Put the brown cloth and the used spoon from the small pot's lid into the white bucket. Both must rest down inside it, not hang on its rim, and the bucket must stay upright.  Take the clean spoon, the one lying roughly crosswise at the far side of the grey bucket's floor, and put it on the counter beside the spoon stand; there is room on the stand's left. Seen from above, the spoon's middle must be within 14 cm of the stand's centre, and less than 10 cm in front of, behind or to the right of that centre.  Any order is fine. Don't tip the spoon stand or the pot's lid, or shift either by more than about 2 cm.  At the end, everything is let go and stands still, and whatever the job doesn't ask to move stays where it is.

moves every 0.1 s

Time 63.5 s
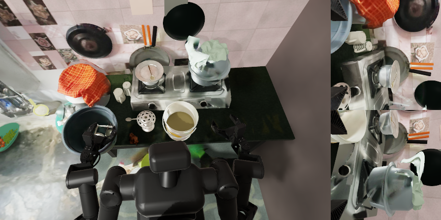C562 R579746377469525592595500532108e584765246 L415747366519527594598501480108e421761233

R489500507
R479499514499500500500
R468497518498499500482e519505528
R466494520499498499483e521505534
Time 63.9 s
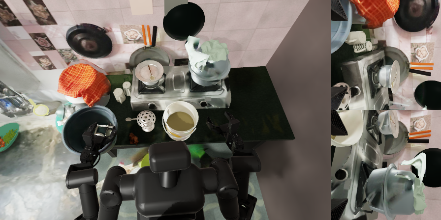C562 R572746383471528592595501530102e587767254 L415747366519527594598501480108e421761233

R472497515499498498486
R471496516500498499480
R468496518499499500485e507506540
R465495520499498500489e506505545
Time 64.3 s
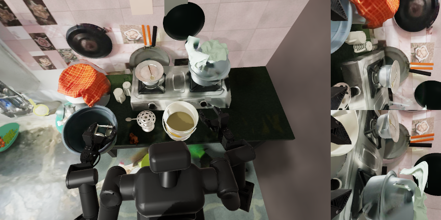C562 R560746390471530591595500531080e590770268 L415747366519527594598501480108e421761233

R479496514
R477497514500499500486
R473499517498500500486
R465496520498499500489e492501546
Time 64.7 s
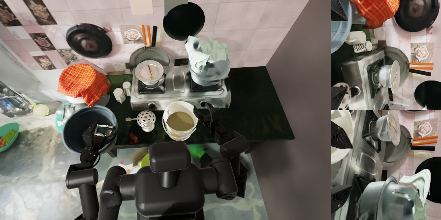C562 R551745396471532590595500531067e587772282 L415747366519527594598501480108e421761233

R476494514e504496528
R479497514500498500485
R473499517499499500486
R466498520498499500490
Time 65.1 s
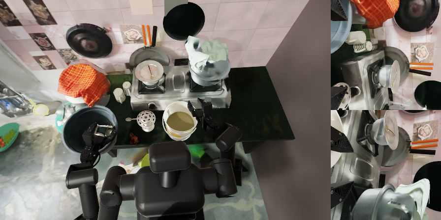C562 R541745402471534590595500531054e584771295 L415747366519527594598501480108e421761233

R476497513e493496526
R477496514499499500485e499493523
R475500519498500498486
R466498521498499499489
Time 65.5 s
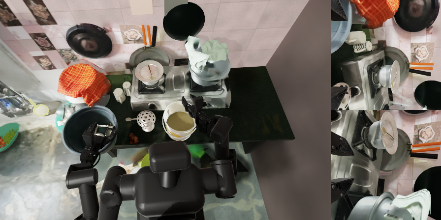C562 R532744409472536589595500531041e580769306 L415747366519527594598501480108e421761233

R477498513e496494518
R477499513499498500493e503491517
R477502520499499499494
R470500523499499499500
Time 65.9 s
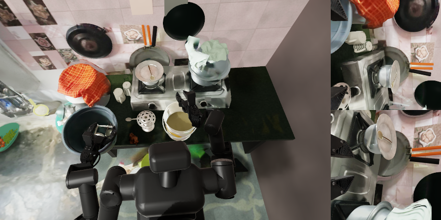C562 R524744415471537588595500531035e577767313 L415747366519527594598501480108e421761233

R479500514
R479499515499500500500e502488519
R476501521498500500500e502484523
R473503524
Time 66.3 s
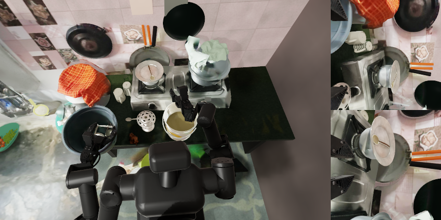C562 R514744423471539587595501532033e575762321 L415747366519527594598501480108e421761233

R482501516499500499500
R480501515
R476501521498500499500e497481523
R471502524e496477526
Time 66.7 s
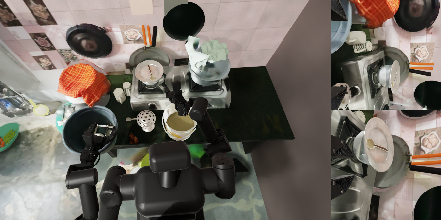C562 R504745432471541587595501531033e571757329 L415747366519527594598501480108e421761233

R484500518499499499500
R483501516498499499500
R477501522
R470501524499500500500e485478521
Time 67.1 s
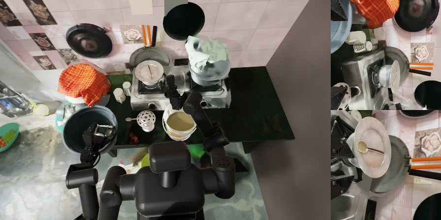C562 R496746440471543586595501531033e567750336 L415747366519527594598501480108e421761233

R481501515e496481516
R483501516499499498500
R480502523498500498500
R472500525
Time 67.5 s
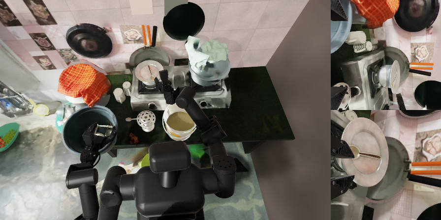C562 R490747447472545585595500531033e563744342 L415747366519527594598501480108e421761233

R480499515
R484501513499500499500e493478512
R483502517498500499500e492474514
R486499518
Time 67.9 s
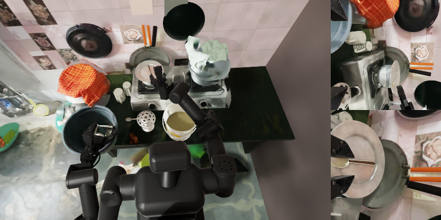C562 R482747454472547584595500532033e557735347 L415747366519527594598501480108e421761233

R486499514
R491500507
R493500505e499486506
R493500506499500500500e499483507
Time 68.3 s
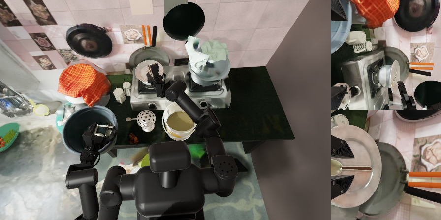C562 R476747458471547583595501532033e553730349 L415747366519527594598501480108e421761233

R497500509
R496500507
R493500505
R494500505
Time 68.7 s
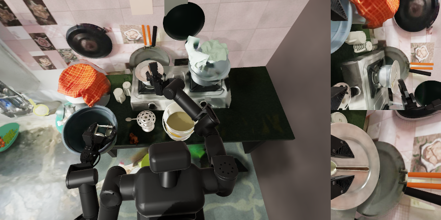C562 R475747460472548583595500532033e551726350 L415747366519527594598501480108e421761233

R494500505e497486504
R495500503e499485504
R502499504
R503500503
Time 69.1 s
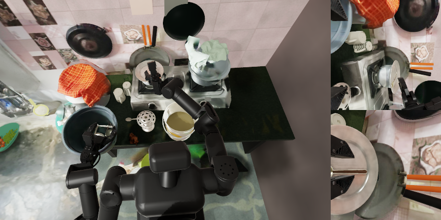C562 R473747462472548583595500532033e551723351 L415747366519527594598501480108e421761233

R502501501
hold
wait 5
R499503506500499500500
R498506512501498500500
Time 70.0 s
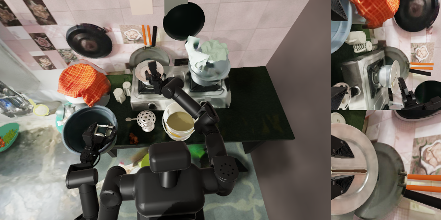C562 R473748464471547583594501533033e550722351 L415747366519527594598501480108e421761233

R498509517502498500500
R496510516502497500500
R498509513501498500500
R499507509501499500500
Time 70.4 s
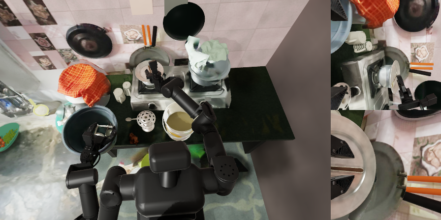C562 R472752469468545583593500536033e547720351 L415747366519527594598501480108e421761233

R498507507
R498507505501499500500
R500504506
R500504503
